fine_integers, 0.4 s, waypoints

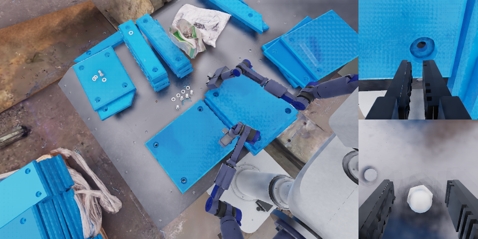R 607 -239 50, 45 14 -88, 27 -96 -1, 33. L 243 -28 139, -9 -9 -99, -1 -100 9, 7. Camera 326 287 1196, 18 -16 -97, -67 -74 -1
60670,-23902,5006,-29441,-4072,-7417,3335,24338,-2796,13942,30497,-230,-1359,724

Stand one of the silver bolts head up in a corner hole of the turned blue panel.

60614,-24044,4105,-29472,-3959,-7402,0,27956,829,14608,27532,878,-2650,1668
